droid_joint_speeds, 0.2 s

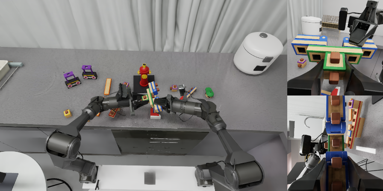R joints 12 71 -51 82 57 -17, 261 -48 200, 31 91 -27, 4 -29 -96, 31. L joints -15 85 -52 79 -66 -61, 286 13 183, 20 -98 -7, -98 -21 4, 31. Camera -145 11 870, 55 1 -83, 3 -100 0

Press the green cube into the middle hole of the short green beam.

[-0.05, 0.01, 0.00, -0.02, 0.01, -0.01, 1.00, 0.01, 0.01, 0.01, -0.01, -0.01, 0.02, 1.00]
